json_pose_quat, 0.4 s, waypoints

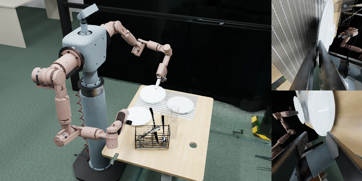R 313 -126 84, -11 88 -47, -14 -48 -86, 44. L 395 318 60, -6 -83 -55, -4 -55 83, 3. Camera 784 -1241 1123, -28 78 -56, 94 34 0
{"right": {"position": [0.313, -0.126, 0.084], "rotation": [0.508, -0.857, 0.034, 0.085], "gripper": 0.044}, "left": {"position": [0.395, 0.318, 0.060], "rotation": [0.472, 0.881, -0.034, -0.017], "gripper": 0.003}}

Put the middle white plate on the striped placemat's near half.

{"right": {"rotation": [0.508, -0.856, 0.034, 0.085], "gripper": 0.045}, "left": {"position": [0.396, 0.318, 0.040], "rotation": [0.473, 0.880, -0.035, -0.017], "gripper": 0.000}}
